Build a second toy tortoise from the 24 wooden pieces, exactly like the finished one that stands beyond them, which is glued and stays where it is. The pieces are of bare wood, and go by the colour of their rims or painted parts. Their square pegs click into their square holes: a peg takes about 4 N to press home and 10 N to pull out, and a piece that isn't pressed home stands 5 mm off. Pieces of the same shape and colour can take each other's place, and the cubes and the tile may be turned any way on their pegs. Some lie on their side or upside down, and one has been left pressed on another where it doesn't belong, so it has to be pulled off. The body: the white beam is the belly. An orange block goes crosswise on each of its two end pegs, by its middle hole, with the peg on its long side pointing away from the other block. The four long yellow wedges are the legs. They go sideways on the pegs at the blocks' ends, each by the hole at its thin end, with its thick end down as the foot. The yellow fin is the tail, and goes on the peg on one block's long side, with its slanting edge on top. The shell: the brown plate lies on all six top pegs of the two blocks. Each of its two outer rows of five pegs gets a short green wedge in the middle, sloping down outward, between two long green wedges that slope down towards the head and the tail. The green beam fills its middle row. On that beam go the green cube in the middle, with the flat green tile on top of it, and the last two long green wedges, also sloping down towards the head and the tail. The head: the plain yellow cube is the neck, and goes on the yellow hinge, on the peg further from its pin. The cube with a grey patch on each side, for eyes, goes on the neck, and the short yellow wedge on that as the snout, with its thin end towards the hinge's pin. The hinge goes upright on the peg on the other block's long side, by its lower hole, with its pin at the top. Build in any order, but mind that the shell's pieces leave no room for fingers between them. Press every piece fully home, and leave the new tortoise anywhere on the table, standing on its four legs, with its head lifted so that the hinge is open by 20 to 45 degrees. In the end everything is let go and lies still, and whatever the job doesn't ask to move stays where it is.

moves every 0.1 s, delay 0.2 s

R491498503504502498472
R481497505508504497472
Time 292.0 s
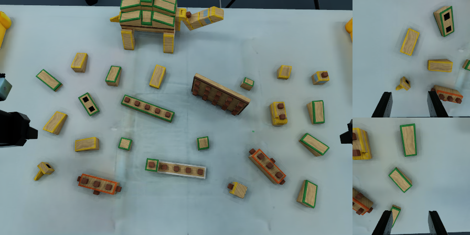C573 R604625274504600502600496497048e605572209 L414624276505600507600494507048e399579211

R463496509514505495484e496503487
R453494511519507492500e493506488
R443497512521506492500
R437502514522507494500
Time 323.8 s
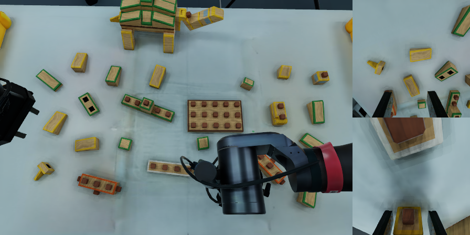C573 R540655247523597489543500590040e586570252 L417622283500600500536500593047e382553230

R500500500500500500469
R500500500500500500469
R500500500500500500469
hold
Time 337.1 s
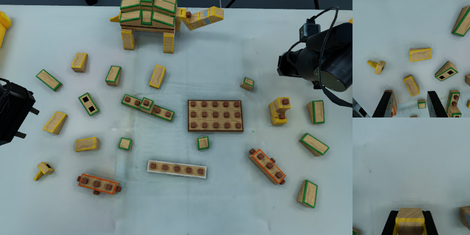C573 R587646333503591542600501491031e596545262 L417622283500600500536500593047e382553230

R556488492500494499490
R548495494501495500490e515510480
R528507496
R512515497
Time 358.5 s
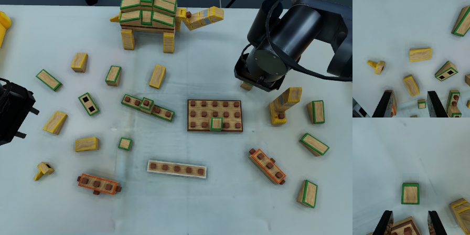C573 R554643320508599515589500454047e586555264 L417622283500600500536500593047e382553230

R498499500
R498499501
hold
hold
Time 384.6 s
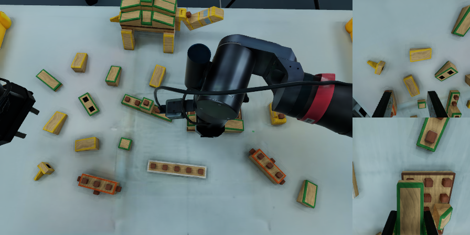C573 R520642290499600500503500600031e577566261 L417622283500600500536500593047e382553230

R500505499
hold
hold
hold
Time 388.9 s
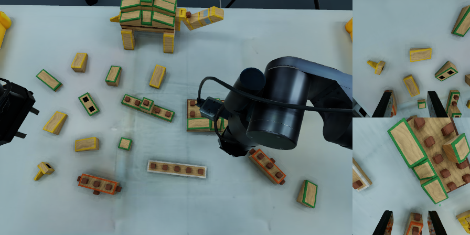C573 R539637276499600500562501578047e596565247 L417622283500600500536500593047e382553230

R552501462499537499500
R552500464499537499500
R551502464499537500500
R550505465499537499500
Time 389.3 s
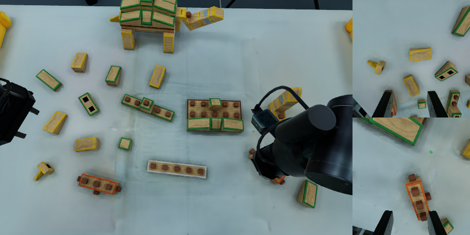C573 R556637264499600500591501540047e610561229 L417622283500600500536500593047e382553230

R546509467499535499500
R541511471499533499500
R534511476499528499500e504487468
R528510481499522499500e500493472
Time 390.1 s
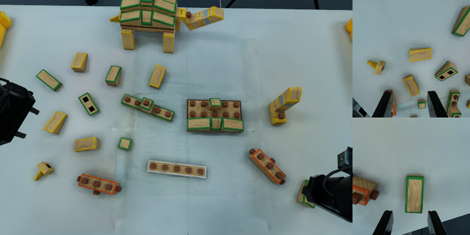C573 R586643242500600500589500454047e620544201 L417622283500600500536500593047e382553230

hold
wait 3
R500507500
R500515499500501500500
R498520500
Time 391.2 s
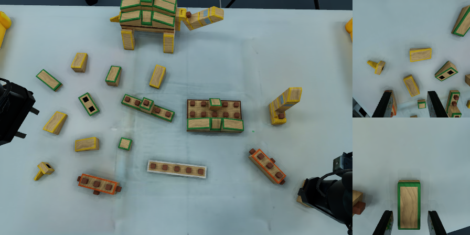C573 R587651241500600500587500451047e618550199 L417622283500600500536500593047e382553230

R499502501
hold
hold
R499500501500500500460
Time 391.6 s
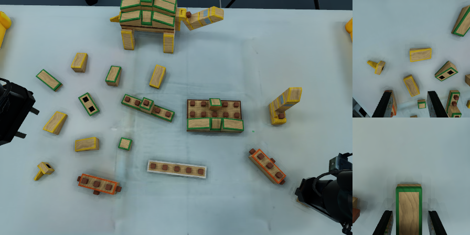C573 R587654241500600500587500451047e617552199 L417622283500600500536500593047e382553230

R499500500500500500460
R500500500500500500466
R500500499499500500470
R500500499499500500470
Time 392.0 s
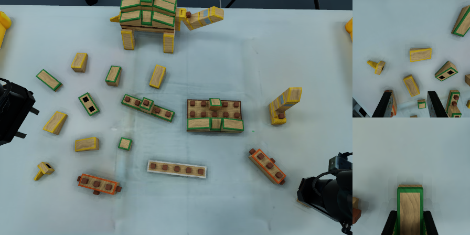C573 R587653241500600500587500451031e617552199 L417622283500600500536500593047e382553230

R500500500500500500470
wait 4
R500490500
R500479500
R493471510500505500490
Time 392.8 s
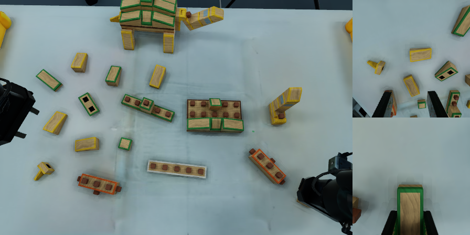C573 R587653241500600500587500451031e617552199 L417622283500600500536500593047e382553230

R486469518500510500490
R473471536501517500490
R465473547501522500490
R456479556502523501490
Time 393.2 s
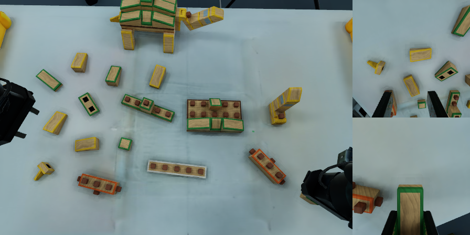C573 R584644244500600499582500443031e619548201 L417622283500600500536500593047e382553230

R456484557502522501490
R455488556501521502490
R455489556501521501490
R455491555501521501490
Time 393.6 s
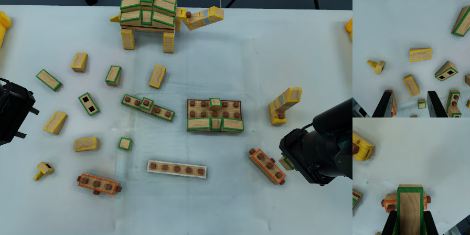C573 R568635267501600499555499417031e609565218 L417622283500600500536500593047e382553230

R455491556501521501490
R457497553501523500490e458504552
R458502551501523500490e458498548
R466507542501519500490
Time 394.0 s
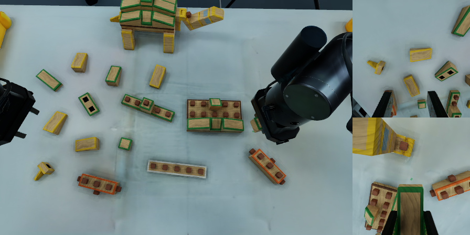C573 R552632289500600499524499403031e592575238 L417622283500600500536500593047e382553230

R471508534501516500490
R484512518500509500490
R493513507
R499509501e502496503
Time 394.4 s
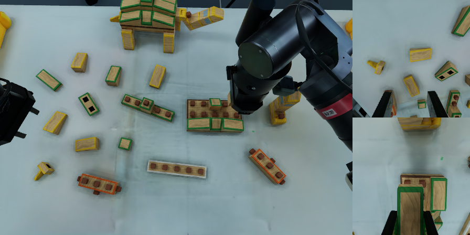C573 R540636304500600500498500400031e578575251 L417622283500600500536500593047e382553230

R499503500e503496504
R501499502
hold
hold
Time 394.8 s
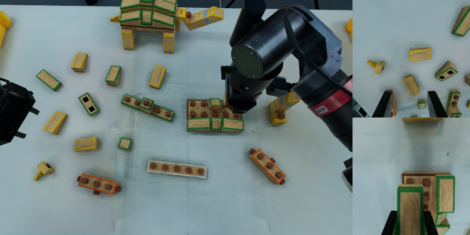C573 R539639305500600500497500400031e577574253 L417622283500600500536500593047e382553230

R500507502
R501515502
R499518500
R498516499
R498509498
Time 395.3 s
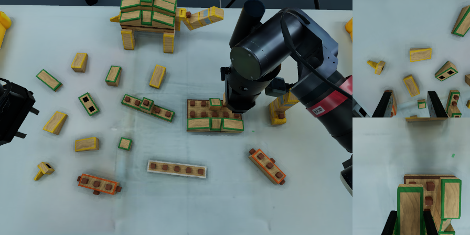C573 R539642306500600500497500400031e576575253 L417622283500600500536500593047e382553230

R499504498
hold
hold
R499503498
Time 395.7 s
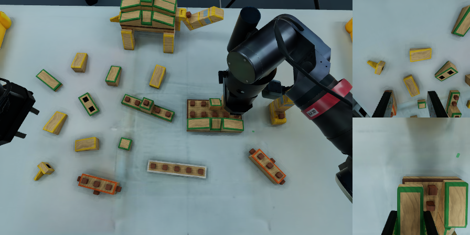C573 R539645306500600500497500400031e575575253 L417622283500600500536500593047e382553230

R499504497
R500505498
R500505499
R499505499
R499504499
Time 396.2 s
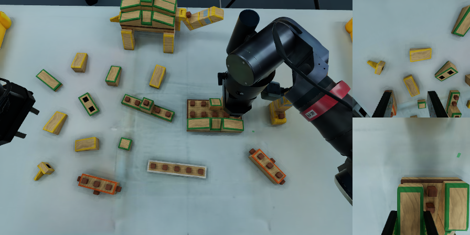C573 R538646305500600500497500400031e575576252 L417622283500600500536500593047e382553230

R500503499
hold
hold
hold
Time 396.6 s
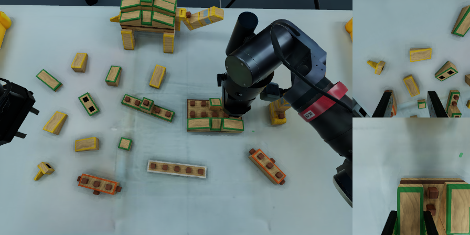C573 R538647305500600500497500400031e574576252 L417622283500600500536500593047e382553230

R500504500
R500507500
R500507500
R500507500
R500504500
R500504500
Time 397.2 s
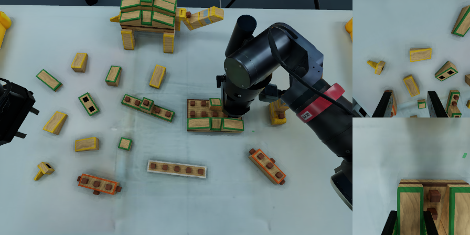C573 R538649305500600500497500400031e573576252 L417622283500600500536500593047e382553230

R500502500
R500500500
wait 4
R500500500501500500517 L497501509501502503500
R500500500501500500517 L495502518503504506500
R500490500500500500515 L492508533506507508500
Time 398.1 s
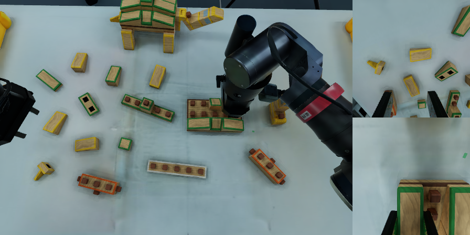C573 R538650306500600500497500400032e573576252 L417622284499600500537500593047e382554230

R500480500 L489513542507509510500
R505465499 L488520549507508512500
R509456497501499500500 L488525553507508512500
R516447494501498500500 L490528549506508511500
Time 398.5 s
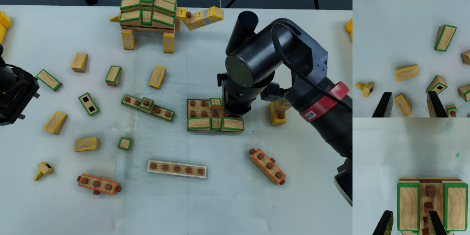C573 R538644305500600500497500400047e576575252 L412626298486599510546498589047e387557238

R519443491500497500500 L490528545506508511500
R526443489500497500500e536473502 L493526535504507509500
R530446486501496500500e541468500 L495523527503505508500
R541454483501495499500 L497517519502504506500
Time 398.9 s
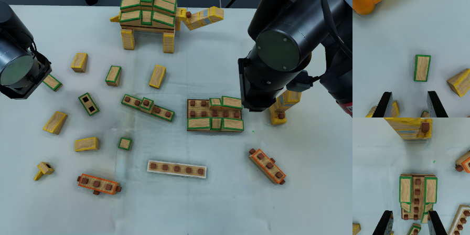C573 R545623301500600500500500400047e586570252 L407637317472594521556498583047e396564247

R546462478501495499500 L499512513502503504500
R553477473500495499500 L500506506
R555488472500495499500e549459460 L502502501
R547513475500496499500e540465461 L501501500
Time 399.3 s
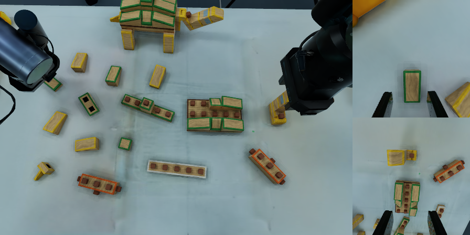C573 R561606293499600500508500400047e602559246 L405643324466590526560500580047e402566252

R540532480500496498500
R527539483499497499500
R519534488
R512524492499499500500
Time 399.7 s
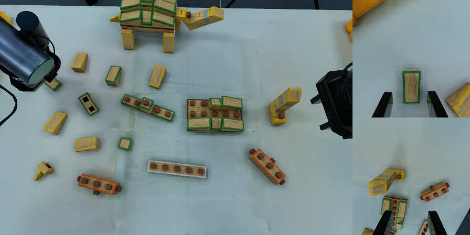C573 R577613284500600501515501401047e615549232 L405644324466590526561500580047e403567252

R508517494
R504508498
R500503499
hold
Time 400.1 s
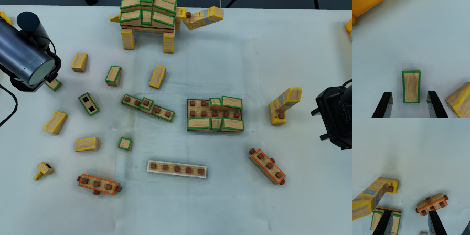C573 R582622281500600500516500401047e616551227 L405644324466590526561500579047e403567252

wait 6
L499507502
L498514503
L498519503
L497521503
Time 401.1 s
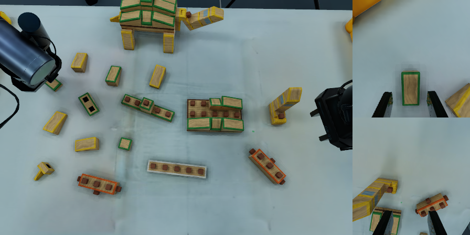C573 R582622281500600500516500401047e616551227 L405646325466590526561500579047e404567252

L498517502
L498513501
L499506502
L500502500
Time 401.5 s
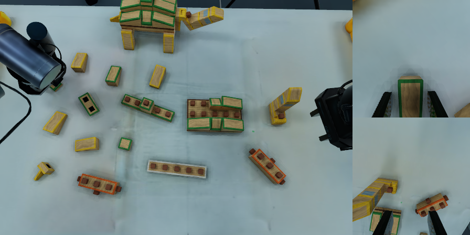C573 R582622281500600500516500401047e616551227 L404653326466590526561500579047e408570253

hold
hold
hold
L500500500499500499460
L500500500499500499460
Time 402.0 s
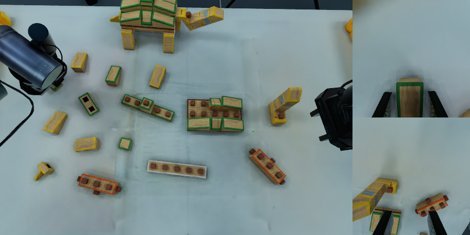C573 R582622281500600500516500401047e616551227 L404654326466590526561500580047e409570254

L500500500500500500466
L500500500500500500469
L500500500500500500469
L500500500500500500469
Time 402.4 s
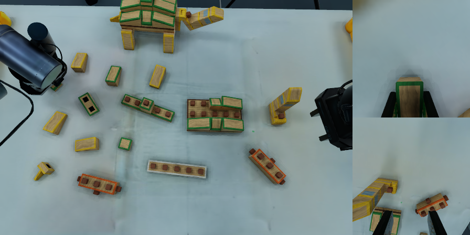C573 R582622281500600500516500401047e616551227 L404654327466591526561500579031e409570254

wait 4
L500490500
L500479500
L510473499498508499490
L521472497495516499490
L538476495491527498490
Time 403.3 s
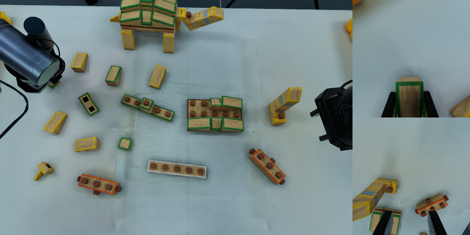C573 R582622281500600500516500401047e616551227 L405649326467591526563501578031e406568254

L549480493488535497490
L558482492490537497490
L559483493492538497490
L563487491494538496490
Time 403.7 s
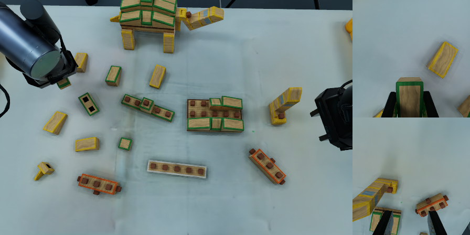C573 R582622281500600500516500401047e616551227 L419641323479595523585507551031e403564254

L565490491497537496490e513505507
L568493490498537495490e517508507
L568493490498536494490
L568493490498537495490
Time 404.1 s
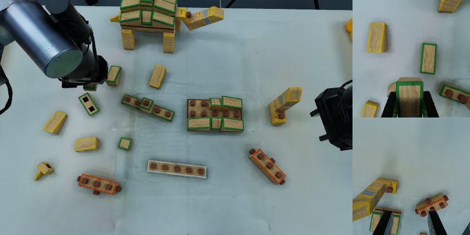C573 R582622281500600500516500401047e616551227 L448635319498598521600504491031e407564258

L568493490499537495490
L568494490499537494490
L567495490500537494490
L566497491502537493490
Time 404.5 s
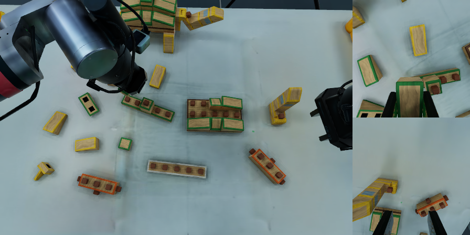C573 R582622281500600500516500401047e616551227 L475633314516598515581496441031e416565263

L564500491504538492490
L558504491506536492490e534508504
L553506491507534492490e533509501
L544507492506527492490
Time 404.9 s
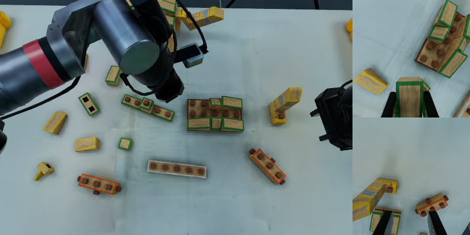C573 R582622281500600500516500401047e616551227 L501632309531595505536493407031e429566268

L536507494505522493490
L520512496503512497490
L507514499501503499490
L500510500
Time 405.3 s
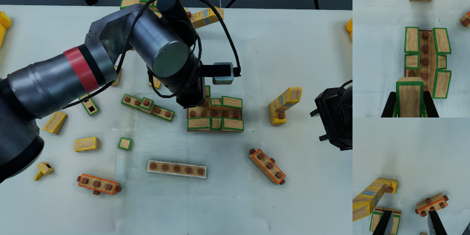C573 R582622281500600500516500401047e616551227 L518635306542591499499500400031e440568268

L499505499
hold
hold
hold
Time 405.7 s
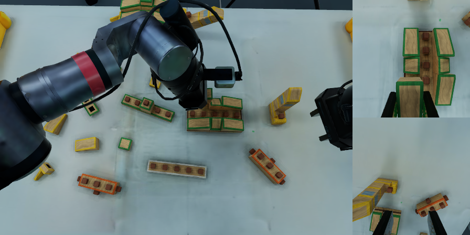C573 R582622281500600500516500401047e616551227 L518638306542591499498500400031e442569267

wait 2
L500505499
L500511499500501500490
L500515499
L502515499
L502512499
L501509499
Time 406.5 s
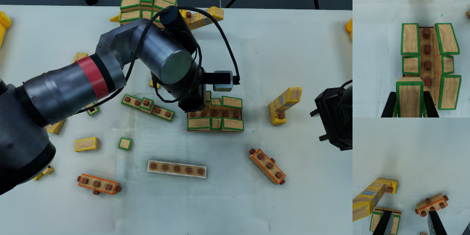C573 R582622281500600500516500401047e616551227 L519643306542591499497501400031e444570266

L500504500
L501501499
hold
hold
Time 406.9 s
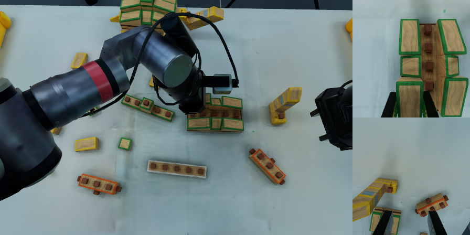C573 R582622281500600500516500401047e616551227 L519646306542591499497500400031e445571266

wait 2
L500502500
L499503499
L499504499
L499504500
L499504500
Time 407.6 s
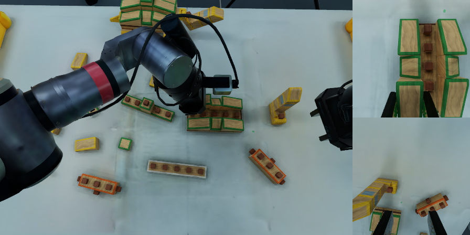C573 R582622281500600500516500401047e616551227 L519647306542591499497500400031e446571265

L500504500
L499503500
hold
hold
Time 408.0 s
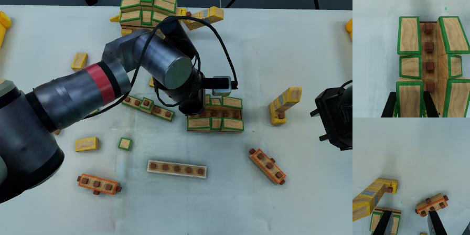C573 R582622281500600500516500401047e616551227 L519648306542591499497500400031e446571265

hold
L500503500
L500506500
L501507500
L501507500
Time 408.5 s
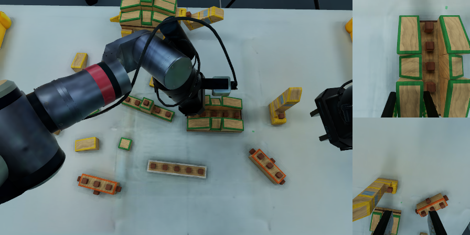C573 R582622281500600500516500401047e616551227 L519649306542591499497500400031e447571265

L500505500
L500504500
L499502499
L499500499
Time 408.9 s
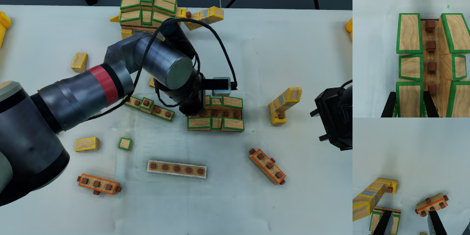C573 R582622281500600500516500401047e616551227 L519650306543590499497500400031e448572265

L498500499
Le496497503
Le496496503
hold
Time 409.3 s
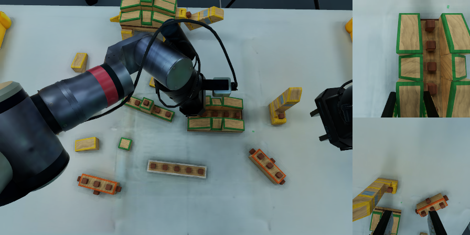C573 R582622281500600500516500401047e616551227 L519650306543590499497500400031e448572265

hold
hold
L499500500500500500517
L499500500500500500517
L499500500500500500515
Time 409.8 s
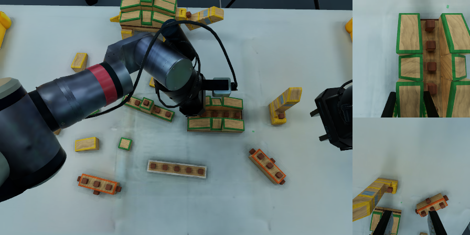C573 R582622281500600500516500401047e616551227 L519650306543590499497500400031e447571266

hold
hold
hold
hold
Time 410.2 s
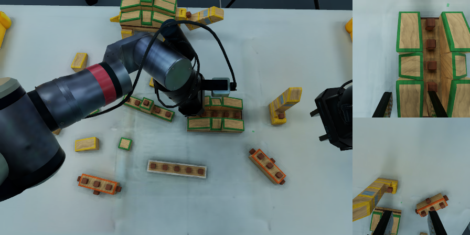C573 R582622281500600500516500401047e616551227 L519650306542591499497500400047e446571266

L498490500
L495480500
L479477492502502505500
L465478483503504509500
L451487473502506512500
L444493469502506513500
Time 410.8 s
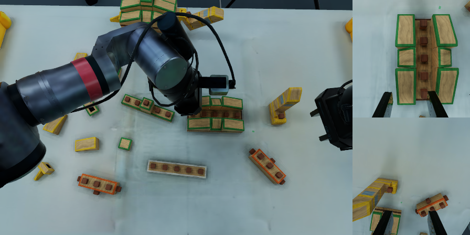C573 R582622281500600500516500401047e616551227 L516644304540591499497500400047e441569267

L441499467502506513500
L441501466501506513500
L443505467501506513500
L446507469501506512500e468499481
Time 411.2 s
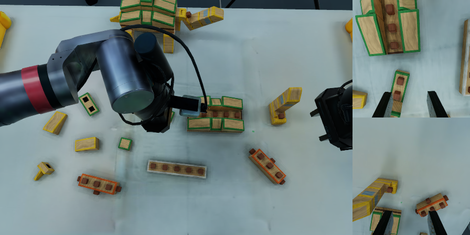C573 R582622281500600500516500401047e616551227 L491640291521598499487502401047e421566265

L455510474500505510500e476502482
L465512479500503509500
L476510486500503507500
L483508489500502504500
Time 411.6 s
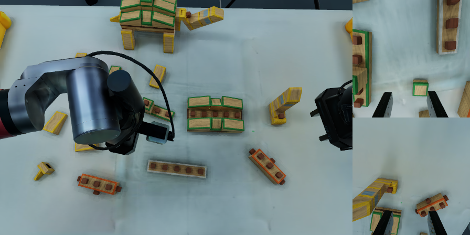C573 R582622281500600500516500401047e616551227 L471643280505600500479501402047e409565259

L492503496
L497501498
hold
hold
